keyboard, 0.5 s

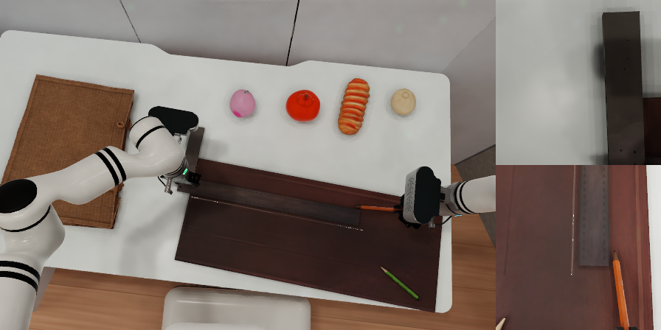R 338 902 123, -20 98 3, 17 0 99, 7. L -151 948 198, 0 100 1, 98 0 -19, 32. Camera 971, 0 97 24, 100 0 0

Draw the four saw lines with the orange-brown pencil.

R> d9 r13 s19 i2 e7 j2 x7 L> a1 r6 x32
